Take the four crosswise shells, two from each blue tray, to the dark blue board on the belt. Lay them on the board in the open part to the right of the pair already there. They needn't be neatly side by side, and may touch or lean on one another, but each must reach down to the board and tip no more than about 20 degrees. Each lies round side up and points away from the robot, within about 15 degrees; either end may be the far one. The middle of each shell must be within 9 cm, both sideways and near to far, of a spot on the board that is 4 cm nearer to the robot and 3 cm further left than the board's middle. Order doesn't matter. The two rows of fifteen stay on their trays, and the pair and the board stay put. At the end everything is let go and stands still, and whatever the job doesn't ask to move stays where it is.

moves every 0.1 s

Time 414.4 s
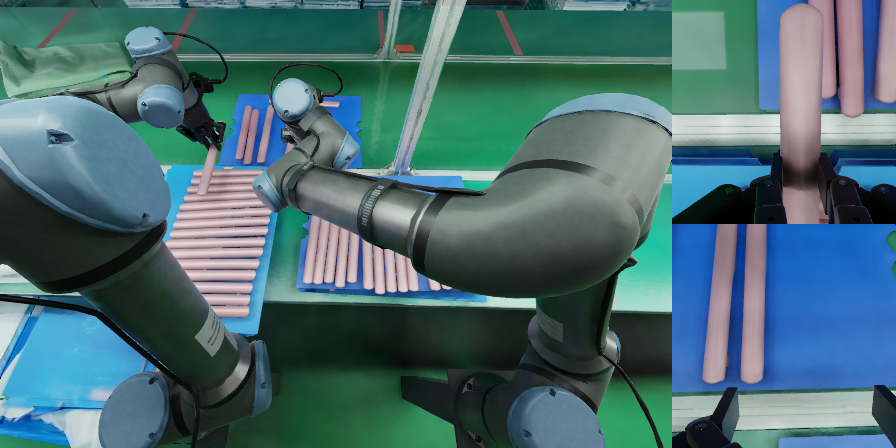C563 R486658399503588548600499495087 L413657397501600508600500496025

R538496446 L551501562
R538496447 L551501562499500500490
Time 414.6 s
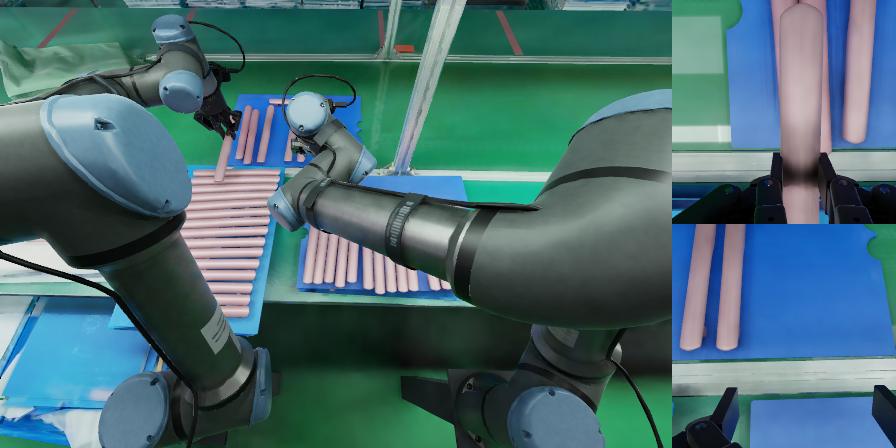C563 R493657389503588548600499495087 L422657408501600508600500496025

R538496446 L551501562
R539496446 L551502562
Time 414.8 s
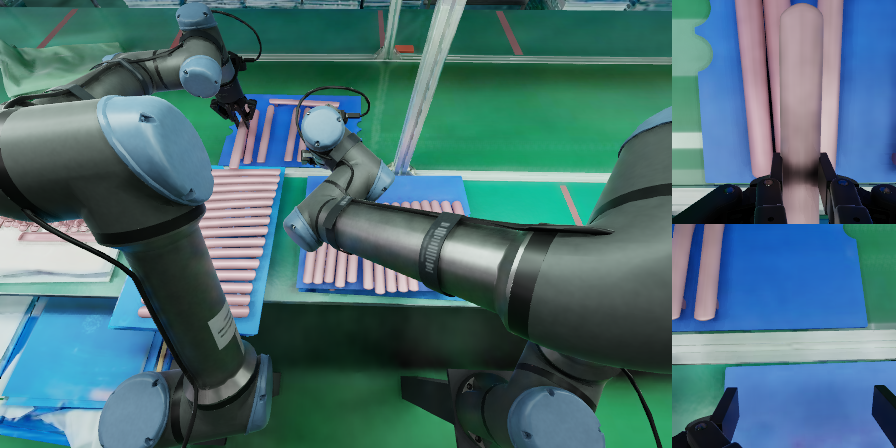C563 R502657377503588548600499495087 L434657422501600507600500495025

R538496446 L552503562
R536497450 L547513556
